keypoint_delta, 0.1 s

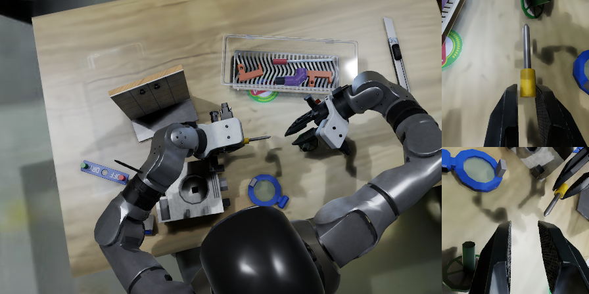R 147 851 164, -74 55 -40, -66 -46 59, 21. L 41 867 159, 73 67 12, 17 0 -99, 12. Camera 931, 0 99 17, 100 0 0

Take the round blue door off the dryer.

R511494505501512512497505517 L517504509488511515491511491
